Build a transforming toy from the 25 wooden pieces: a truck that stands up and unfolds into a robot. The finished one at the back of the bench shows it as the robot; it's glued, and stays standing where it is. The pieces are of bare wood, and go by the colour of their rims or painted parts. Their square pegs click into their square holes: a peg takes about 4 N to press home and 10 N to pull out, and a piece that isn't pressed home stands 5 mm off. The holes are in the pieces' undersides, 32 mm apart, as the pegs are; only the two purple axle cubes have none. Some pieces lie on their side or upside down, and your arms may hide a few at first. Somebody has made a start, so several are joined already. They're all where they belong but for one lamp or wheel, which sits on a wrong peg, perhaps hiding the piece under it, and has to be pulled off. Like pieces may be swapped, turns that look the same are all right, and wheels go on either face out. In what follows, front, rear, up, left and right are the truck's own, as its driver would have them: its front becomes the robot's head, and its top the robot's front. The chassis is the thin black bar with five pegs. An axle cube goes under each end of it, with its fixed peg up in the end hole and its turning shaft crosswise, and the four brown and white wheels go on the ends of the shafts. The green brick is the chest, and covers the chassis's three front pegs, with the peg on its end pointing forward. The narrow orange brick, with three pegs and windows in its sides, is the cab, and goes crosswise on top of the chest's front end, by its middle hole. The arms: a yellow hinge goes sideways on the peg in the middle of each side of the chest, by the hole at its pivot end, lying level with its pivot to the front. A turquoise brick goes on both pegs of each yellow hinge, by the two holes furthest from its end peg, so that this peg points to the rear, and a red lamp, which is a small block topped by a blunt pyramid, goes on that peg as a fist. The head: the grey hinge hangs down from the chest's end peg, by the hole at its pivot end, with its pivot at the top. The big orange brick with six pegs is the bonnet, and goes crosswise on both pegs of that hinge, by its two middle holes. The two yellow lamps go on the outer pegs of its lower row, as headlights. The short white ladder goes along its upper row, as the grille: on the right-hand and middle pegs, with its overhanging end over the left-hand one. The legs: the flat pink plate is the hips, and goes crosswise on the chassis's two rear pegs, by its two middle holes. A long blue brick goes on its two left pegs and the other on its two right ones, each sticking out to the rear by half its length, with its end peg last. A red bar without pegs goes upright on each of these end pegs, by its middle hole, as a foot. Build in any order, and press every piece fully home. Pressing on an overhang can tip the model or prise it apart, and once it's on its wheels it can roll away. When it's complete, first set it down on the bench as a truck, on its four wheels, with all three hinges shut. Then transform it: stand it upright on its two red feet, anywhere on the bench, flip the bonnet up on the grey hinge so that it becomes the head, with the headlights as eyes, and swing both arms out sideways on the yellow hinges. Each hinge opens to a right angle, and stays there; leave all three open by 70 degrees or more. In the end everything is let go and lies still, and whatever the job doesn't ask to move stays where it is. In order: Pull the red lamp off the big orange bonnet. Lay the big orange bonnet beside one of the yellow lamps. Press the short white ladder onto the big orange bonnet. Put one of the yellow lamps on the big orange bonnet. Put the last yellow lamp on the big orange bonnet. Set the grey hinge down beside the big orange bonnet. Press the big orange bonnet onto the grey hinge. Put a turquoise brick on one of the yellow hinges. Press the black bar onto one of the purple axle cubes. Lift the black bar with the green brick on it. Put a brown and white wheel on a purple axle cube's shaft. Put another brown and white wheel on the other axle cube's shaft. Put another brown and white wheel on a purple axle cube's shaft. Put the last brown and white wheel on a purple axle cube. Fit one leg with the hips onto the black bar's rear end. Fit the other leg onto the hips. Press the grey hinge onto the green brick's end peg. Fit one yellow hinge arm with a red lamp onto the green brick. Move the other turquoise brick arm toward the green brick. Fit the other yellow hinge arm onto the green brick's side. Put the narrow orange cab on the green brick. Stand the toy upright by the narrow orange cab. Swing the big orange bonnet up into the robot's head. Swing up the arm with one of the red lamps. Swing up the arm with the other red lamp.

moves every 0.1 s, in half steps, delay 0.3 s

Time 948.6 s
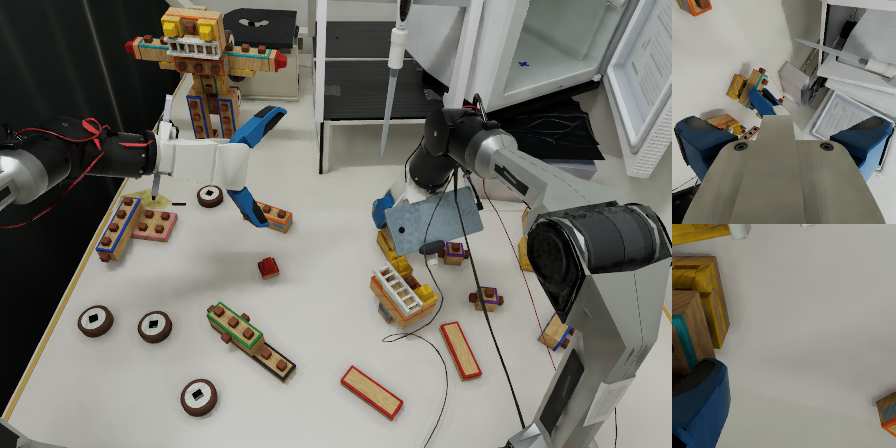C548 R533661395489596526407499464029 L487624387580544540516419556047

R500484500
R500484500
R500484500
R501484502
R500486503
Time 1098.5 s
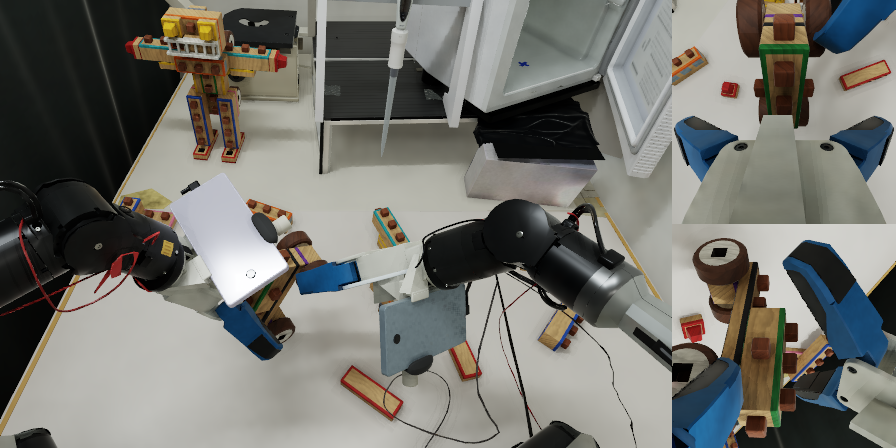C548 R499633341436573525428454448047 L478641339542583537555509417029

R499502496
R499502496
R499502496
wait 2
R498502501499500498523
R497500505499500498523
R508480504500500497518
R521458507
R544458521508510494500
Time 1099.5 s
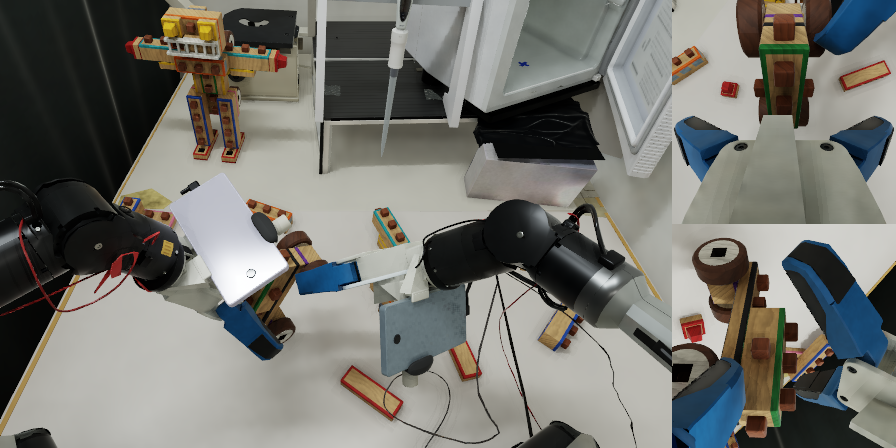C548 R499633341436573524428454448059 L478641339542583537556508418029

R568468541514518489500
R574480549516522488500
R581486551518524484500 L503502500496494498490
R585488553518524484500 L506502501492484493490
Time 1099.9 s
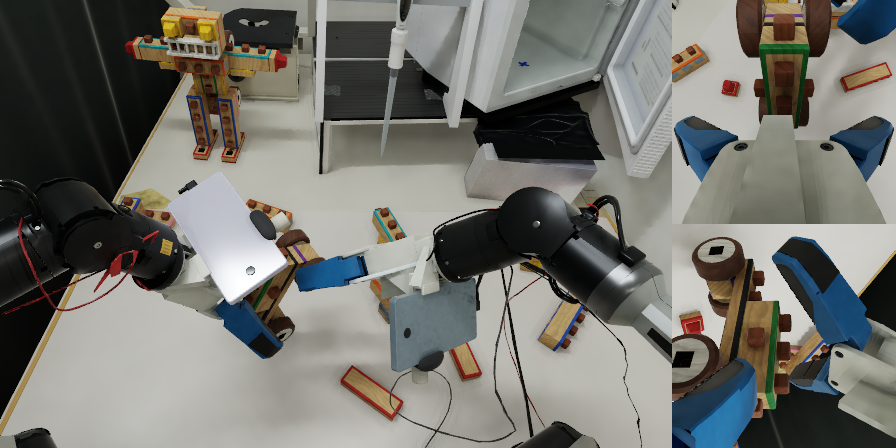C548 R502628340436573525427454449069 L478641339542583537557508418029

R590488554519526482500 L508502501488476491490
R594486551519526482500 L510504503485470491490
R596486547519528482500 L512504503484470490490
R592488542516528482500 L512502503485472491490
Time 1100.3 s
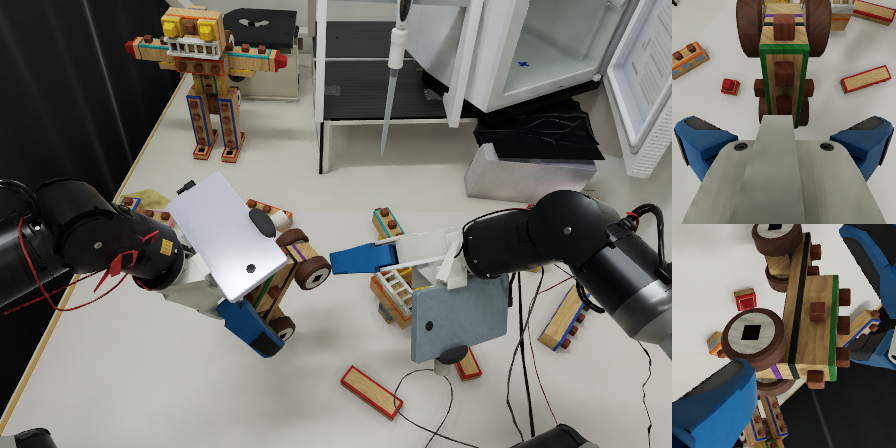C548 R512627345444575535419461455069 L478641339542583537559507419029

R594488538516528482500 L515500503484468490490
R598488537516528482500 L517500505483462488490
R572490530512522486500 L512500503487472490490
R544494521508512491500 L511502504485470491490
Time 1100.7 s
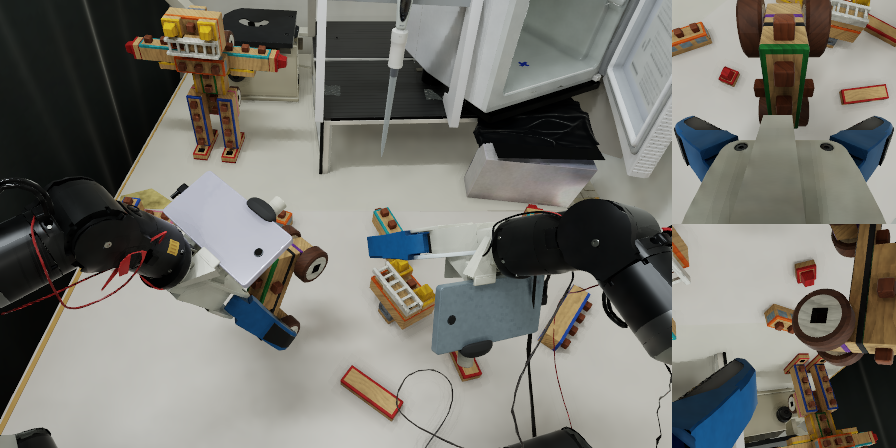C548 R527624352457575550410472465069 L479642339539584538573496432029

R522498515505506493500 L514502504484466490490
R516496513506504495500 L515502506482458486490
R511496511505502496500 L515502506482456486490
R511496514505502496500 L515502506482454486490
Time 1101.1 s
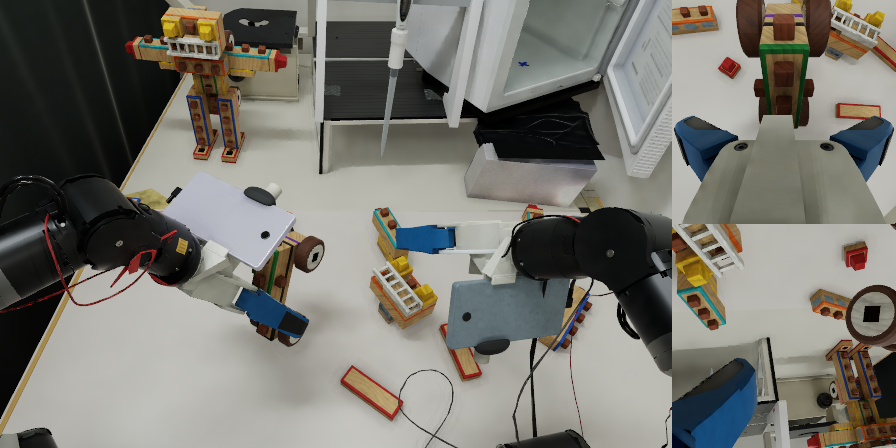C548 R537624354466575557406478473069 L481643340537584538583488446029

R508496514 L518502506482454486490
R507496512 L518502506482454486490
R505496509 L516502508482454486490
R504500505 L515502509483454485490
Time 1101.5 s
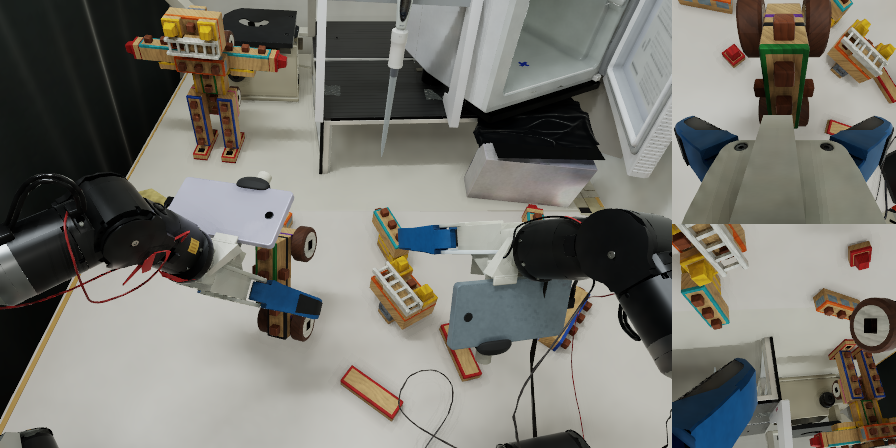C548 R537624354467575557406479473069 L483643341535585539592478466029

L515502509483454485490
L516502510484454487490
L517502509484454487490
L516502510486454486490
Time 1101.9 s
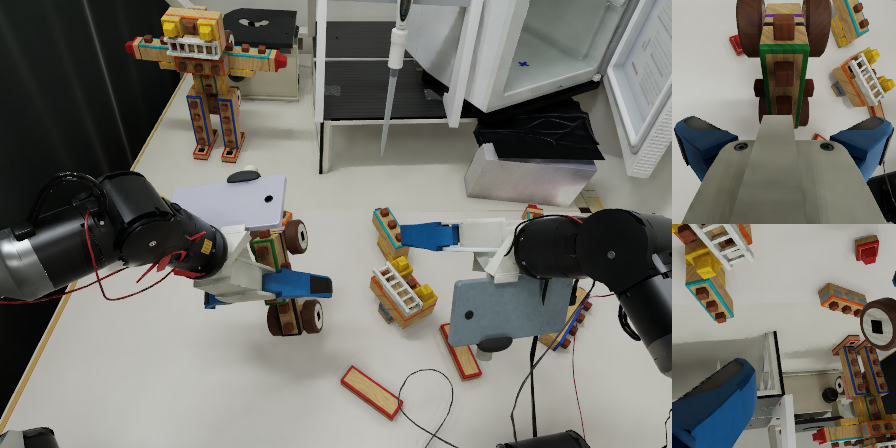C548 R538623356468574559406481473069 L486644342531586540595468497029

L514502512486454486490
L514502512486454486490
L516500513486454486490
L516500513488454484490
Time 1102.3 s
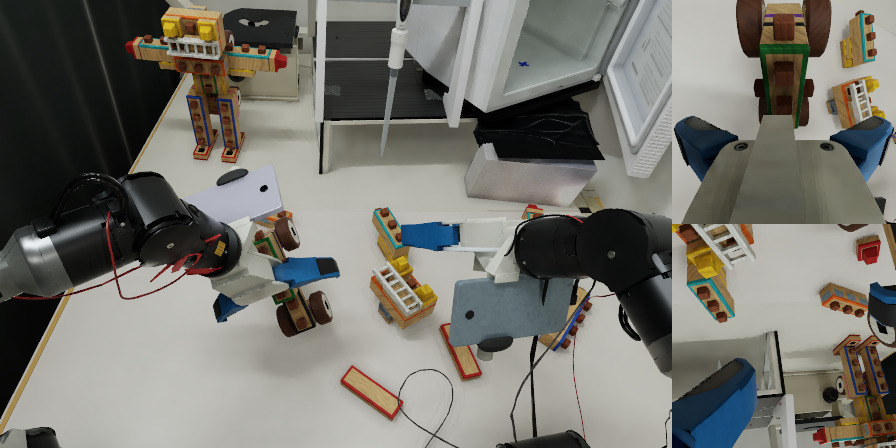C548 R538623356468574559406481473069 L488644344528587541590462520029

L513500513488454484490
L513502513488452484490
L514502514488452484490
L514502514488452484490
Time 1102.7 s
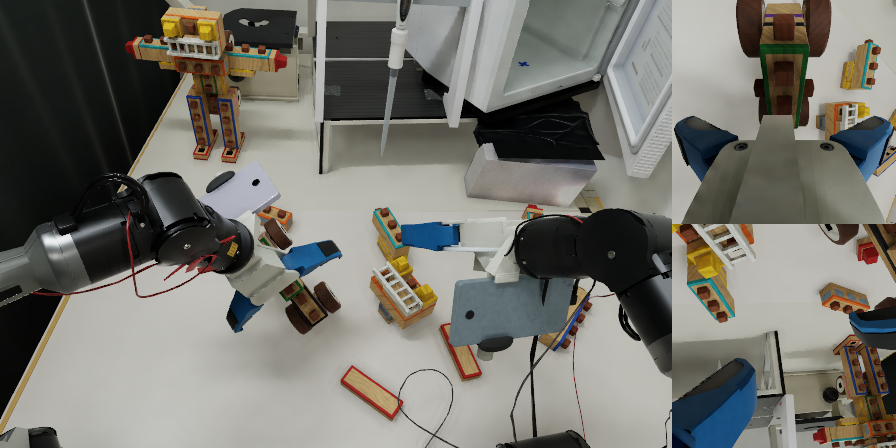C548 R538623356468574559406481473069 L490645346525588541579457544029

L511500514489454483490
L511500514490454485490
L510500515490452485490
L511500517490452485490
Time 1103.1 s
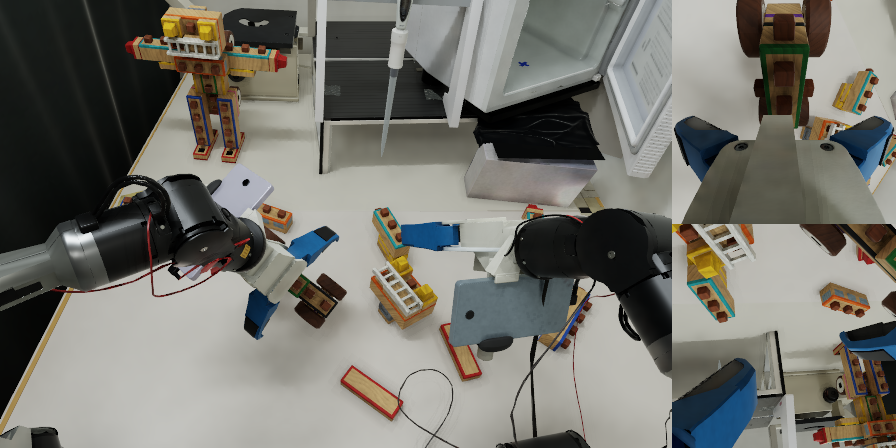C548 R538623356468574559406481473069 L493645348521588542560454566029

L510502515492452483490
L508502514492454483490
L508500514492454483490
L510500515494454482490
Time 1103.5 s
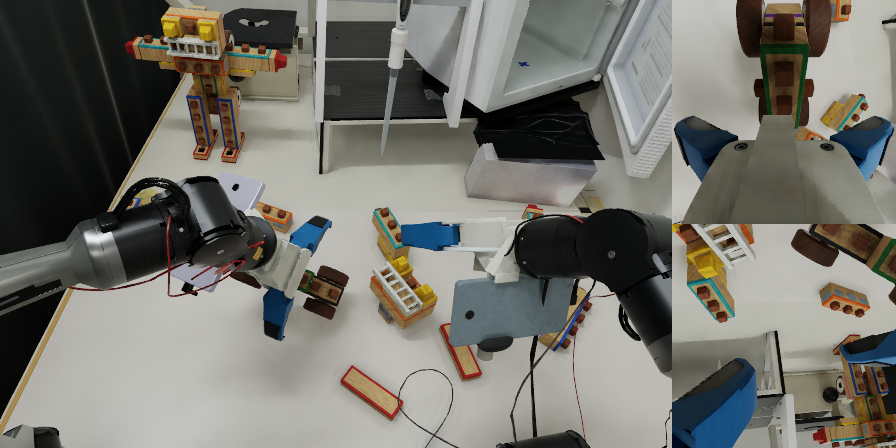C548 R538623356468574559406481473069 L495646350518589543533454582029

L508500517494452482490
L507500515494452482490
L507500515494452482490
L507500515494452482490
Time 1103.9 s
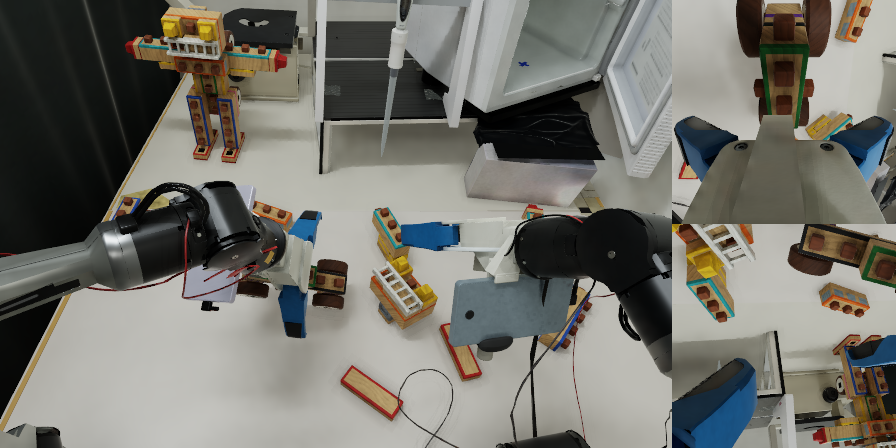C548 R538623356468574559406481473069 L497646353516589543507455589029

L504500515495454484490
L504500515496454482490
L504500515496454482490
L503500513495452481490
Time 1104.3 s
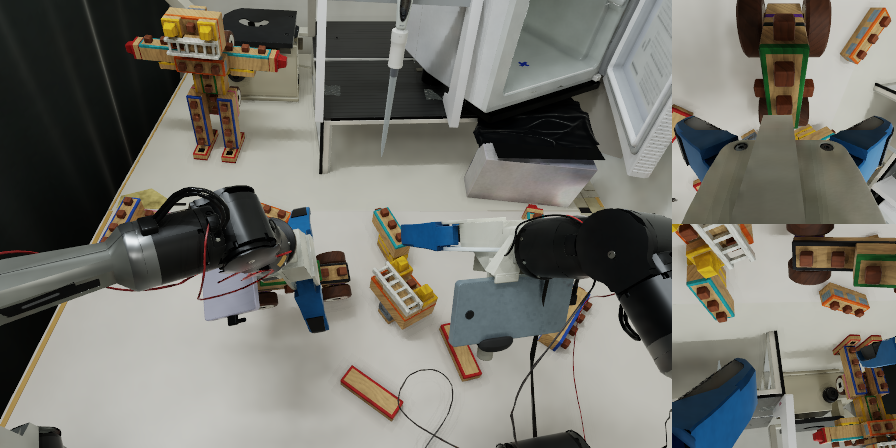C548 R538623356468574559406481473069 L498647355514589544478459589029

L503500513497452480490
L501500512498452481490
L503500510498454481490
L504500512498454481490
